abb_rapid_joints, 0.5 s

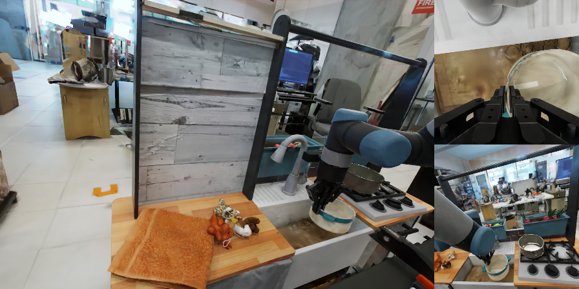R joints -197 -37 98 -149 -91 -12, 628 -61 133, -4 -1 -100, -9 -100 1, 7. Camera 268 480 504, 84 -39 -37, -36 -92 15
MoveAbsJ [-197.4,-36.7,98.1,-149.1,-91.2,-12.1], vmax, fine, tool0;
g_MoveTo 6.7;

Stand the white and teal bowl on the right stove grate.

MoveAbsJ [-199.6,-51.2,104.9,-142.7,-91.0,-23.9], vmax, fine, tool0;
g_MoveTo 0.2;
